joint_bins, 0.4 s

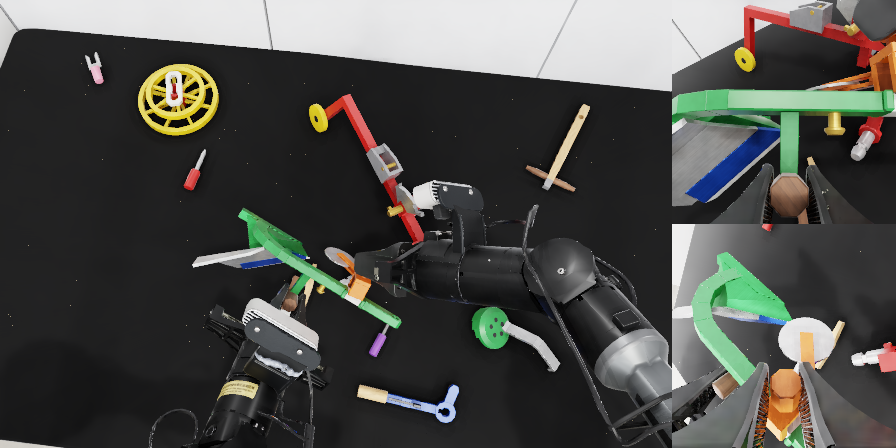R joints 22 94 -60 64 43 -34, 317 -28 141, 22 77 -60, 31 -64 -70, 14. L joints -71 91 -37 -85 -52 69, 275 60 105, 88 -16 -45, -34 -88 -33, 16. Camera 103 -8 800, 36 3 -93, 9 -100 0

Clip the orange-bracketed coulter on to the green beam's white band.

120 133 134 152 138 119 0 128 128 128 128 127 128 0
